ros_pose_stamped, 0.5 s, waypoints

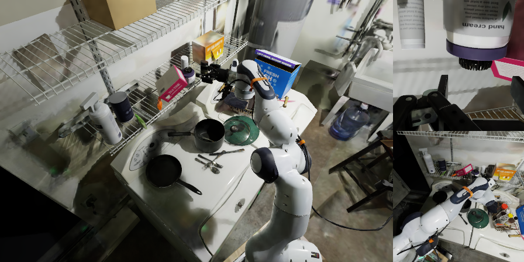R 839 -246 411, 84 53 -7, -53 85 0, 66. Camera 92 306 1056, 51 -36 -78, -58 -81 0
pose: {position: {x: 0.8386, y: -0.2463, z: 0.4107}, orientation: {x: -0.204, y: 0.702, z: 0.189, w: 0.655}}
gripper: {position: 0.0665}

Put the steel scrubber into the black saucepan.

pose: {position: {x: 0.8940, y: -0.2090, z: 0.4072}, orientation: {x: -0.205, y: 0.701, z: 0.189, w: 0.656}}
gripper: {position: 0.0625}
